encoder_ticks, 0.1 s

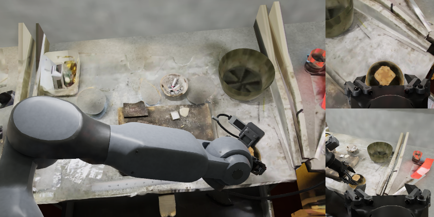R joints -130 49 109 122 51 -35 -54, 305 -447 259, 76 31 -58, 39 -92 2, 90. L joints 155 89 -97 -89 -125 22 -45, 447 -232 32, 35 -38 -86, -73 -69 1, 90. Camera 147 -10 864, 48 2 -87, -2 -100 -4
564,2607,3292,3436,2628,1644,1429,90,3817,3057,941,1036,628,2299,1535,90

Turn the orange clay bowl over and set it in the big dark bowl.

564,2607,3292,3436,2628,1644,1429,90,3831,3064,951,1052,639,2292,1542,86
